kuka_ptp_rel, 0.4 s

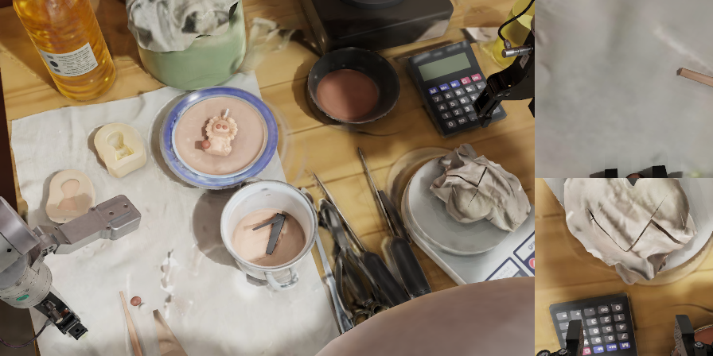R joints 130 55 -137 -90 7 -63 71, 404 -326 198, -6 0 -100, 4 100 0, 59. L joints -102 56 131 -106 -64 55 -21, 352 269 12, 0 0 -100, -87 -49 0, 22. Camera 102 55 810, 42 -11 -90, -25 -97 0

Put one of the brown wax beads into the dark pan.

R: GRIP(59.6)
L: PTP_REL {A1 0.25, A2 -0.08, A3 -0.10, A4 0.11, A5 -0.12, A6 -0.08, A7 0.24}
L: GRIP(3.3)
